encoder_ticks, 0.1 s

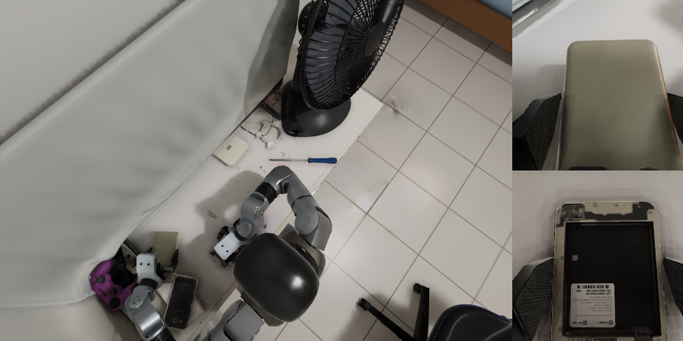R joints -58 -31 53 -37 88 73 -28, 147 59 16, 7 62 -78, 100 -9 1, 78. L joints -18 76 -4 -9 -47 36 -49, 293 187 56, 45 -62 -64, -79 -61 4, 77. Camera 86 -10 884, 18 -21 -96, -76 -65 0
1383,1698,2652,1622,3046,2875,1728,78,1847,2909,1997,1945,1515,2456,1486,77

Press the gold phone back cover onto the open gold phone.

1363,1712,2623,1662,3085,2861,1701,64,1949,2922,2132,1865,1418,2535,1627,67
